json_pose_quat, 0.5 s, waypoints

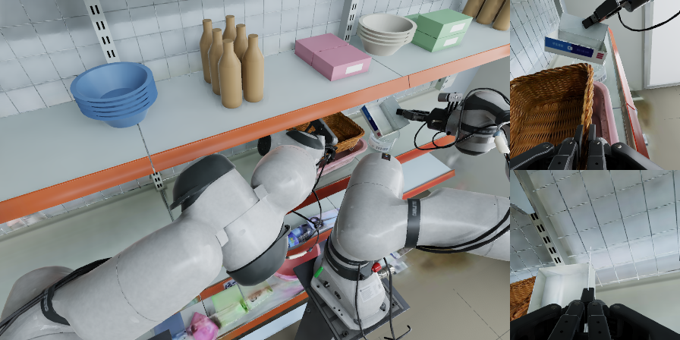R 361 -832 189, 93 23 -29, 13 -94 -33, 3. L 353 -521 136, 11 -87 -48, -98 -1 -20, 11. Camera -223 75 839, 62 -31 -72, -44 -90 0
{"right": {"position": [0.361, -0.832, 0.189], "rotation": [0.173, -0.801, 0.044, -0.572], "gripper": 0.003}, "left": {"position": [0.353, -0.521, 0.136], "rotation": [0.293, 0.576, -0.638, 0.419], "gripper": 0.011}}

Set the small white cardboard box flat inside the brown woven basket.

{"right": {"position": [0.361, -0.831, 0.189], "rotation": [0.174, -0.800, 0.043, -0.572], "gripper": 0.000}, "left": {"position": [0.367, -0.521, 0.098], "rotation": [0.286, 0.617, -0.625, 0.383], "gripper": 0.000}}
